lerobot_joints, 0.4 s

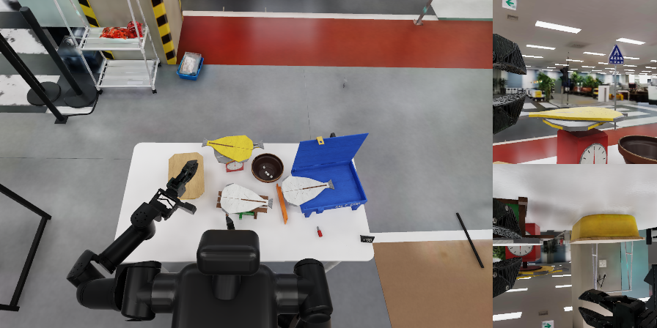R joints 15 -13 51 -93 84 34 -25, 358 23 80, 95 31 1, -1 -1 100, 25. L joints -9 54 -34 -108 -43 5 10, 560 168 238, 87 -50 1, 0 -1 -100, 25. Camera -88 -32 1374, 49 -2 -87, 0 -100 2
{"right_j1.pos": 15.1, "right_j2.pos": -12.8, "right_j3.pos": 51.3, "right_j4.pos": -92.8, "right_j5.pos": 83.6, "right_j6.pos": 34.4, "right_j7.pos": -25.3, "right_grip.pos": 27, "left_j1.pos": -8.8, "left_j2.pos": 53.6, "left_j3.pos": -33.7, "left_j4.pos": -107.9, "left_j5.pos": -43.1, "left_j6.pos": 4.8, "left_j7.pos": 10.4, "left_grip.pos": 26}

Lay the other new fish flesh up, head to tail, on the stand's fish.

{"right_j1.pos": 17.5, "right_j2.pos": -16.8, "right_j3.pos": 54.1, "right_j4.pos": -99.7, "right_j5.pos": 84.9, "right_j6.pos": 37.4, "right_j7.pos": -23.0, "right_grip.pos": 28, "left_j1.pos": -8.8, "left_j2.pos": 53.6, "left_j3.pos": -33.7, "left_j4.pos": -107.9, "left_j5.pos": -43.1, "left_j6.pos": 4.8, "left_j7.pos": 10.4, "left_grip.pos": 27}
